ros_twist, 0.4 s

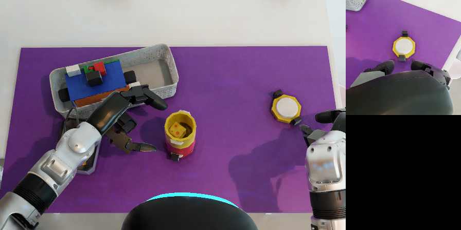R 332 -226 53, 50 52 -70, 63 -77 -11, 30, tips -31 64 135, -30 102 127, -56 41 57. L 290 68 99, -14 -94 -32, 99 -13 -4, 70, tips 10 43 133, 9 124 137, 44 42 57. Camera 13 6 855, 37 4 -93, 8 -100 -1

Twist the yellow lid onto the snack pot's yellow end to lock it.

right_twist: {linear: {x: 0.033, y: 0.037, z: -0.048}, angular: {x: 0.00, y: 0.00, z: 0.00}}
right_gripper: {position: 0.036}
right_thumb: {thumb_x: 0.000, thumb_y: 0.000, thumb_z: 0.000}
right_index: {index_x: 0.000, index_y: 0.000, index_z: 0.000}
right_middle: {middle_x: 0.000, middle_y: 0.000, middle_z: 0.000}
left_twist: {linear: {x: -0.013, y: 0.006, z: 0.070}, angular: {x: -0.49, y: -0.15, z: -0.06}}
left_gripper: {position: 0.077}
left_thumb: {thumb_x: 0.001, thumb_y: -0.002, thumb_z: 0.000}
left_index: {index_x: 0.000, index_y: 0.000, index_z: 0.000}
left_middle: {middle_x: 0.000, middle_y: 0.000, middle_z: 0.000}
